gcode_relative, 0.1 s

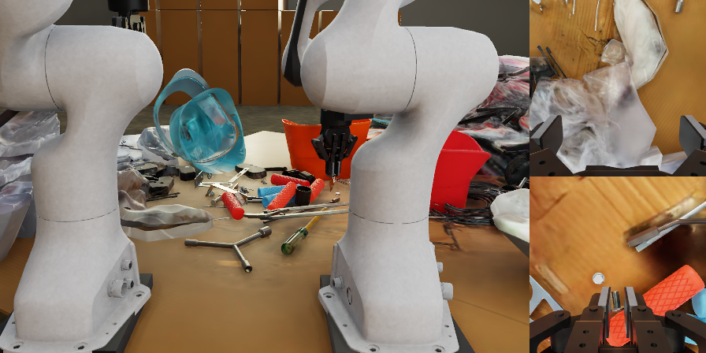R 520 -208 71, -2 2 -100, -55 83 3, 10. L 334 216 323, 2 1 -100, -100 2 -2, 85. Camera -678 -49 408, 96 1 -29, 1 -100 0

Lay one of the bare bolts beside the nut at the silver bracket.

T1 G91 G1 X-1.5 Y-4.5 Z-6.4 A0.0 B0.2 C0.7 S0.2
